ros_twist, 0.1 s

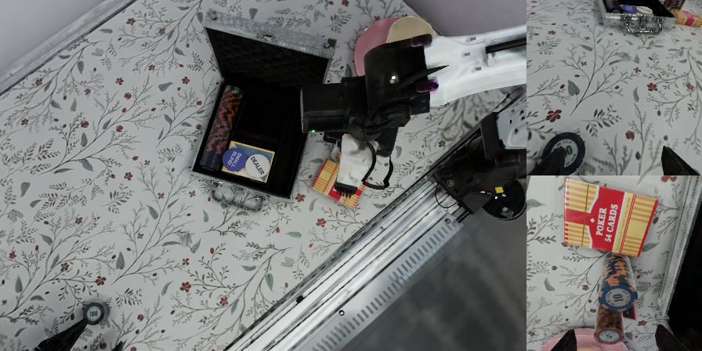R 179 -199 119, 5 -10 -99, 83 56 -2, 59. L 203 353 65, 28 -85 -44, -92 -37 14, 76. Camera 107 62 767, 18 -14 -97, -65 -76 -1

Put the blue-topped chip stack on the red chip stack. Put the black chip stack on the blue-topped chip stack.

right_twist: {linear: {x: 0.000, y: 0.000, z: 0.000}, angular: {x: 0.00, y: 0.00, z: 0.00}}
right_gripper: {position: 0.060}
left_twist: {linear: {x: -0.009, y: -0.006, z: -0.001}, angular: {x: -0.02, y: -0.01, z: -0.05}}
left_gripper: {position: 0.075}
